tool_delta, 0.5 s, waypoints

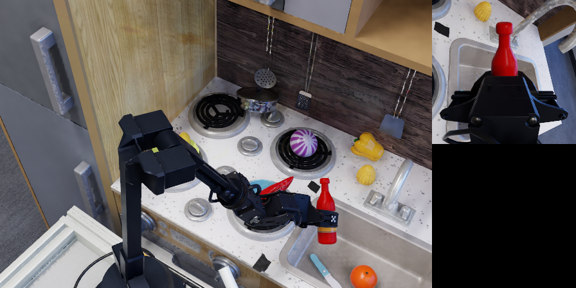R 185 794 507, 80 54 25, 58 -64 -50, 31. Camera 874, 0 76 65, 100 0 0

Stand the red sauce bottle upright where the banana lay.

R486477440467511555469
